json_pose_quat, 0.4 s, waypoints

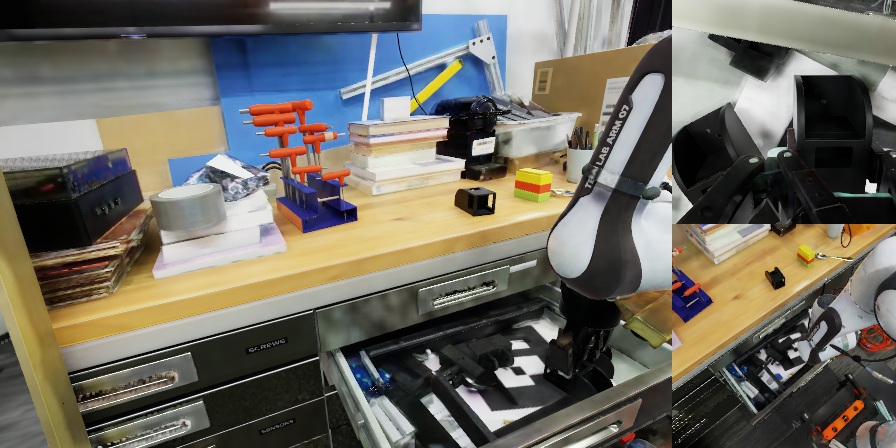R 397 -72 131, -2 0 -100, -21 98 1, 45. Camera 98 383 576, 91 -23 -34, -27 -96 -8
{"arm": {"position": [0.397, -0.072, 0.131], "rotation": [0.011, 0.104, -0.995, -0.003], "gripper": 0.045}}

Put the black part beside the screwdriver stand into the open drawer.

{"arm": {"position": [0.398, -0.074, 0.130], "rotation": [0.003, 0.097, -0.995, -0.002], "gripper": 0.006}}
